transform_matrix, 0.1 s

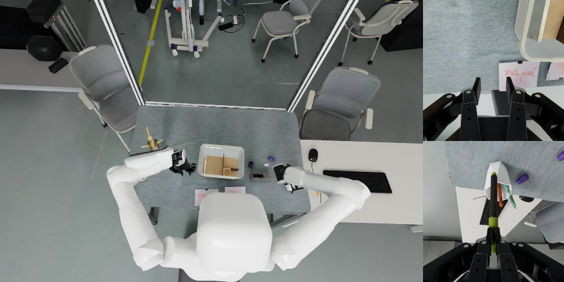R 341 -421 248, 16 -64 -75, 98 20 4, 8. L 386 148 180, -7 -14 -99, 0 -99 14, 41. Camera -19 35 1291, 48 -2 -88, 0 -100 2
right matrix: -0.127 0.979 0.158 0.341 0.742 0.199 -0.640 -0.421 -0.658 0.036 -0.752 0.248; gripper: 0.008
left matrix: 0.998 -0.002 -0.066 0.386 -0.011 -0.990 -0.143 0.148 -0.065 0.143 -0.988 0.180; gripper: 0.041

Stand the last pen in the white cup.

right matrix: -0.090 0.980 0.175 0.346 0.670 0.190 -0.718 -0.451 -0.737 0.053 -0.673 0.267; gripper: 0.000
left matrix: 0.997 0.000 -0.078 0.380 -0.011 -0.990 -0.139 0.136 -0.077 0.139 -0.987 0.161; gripper: 0.040
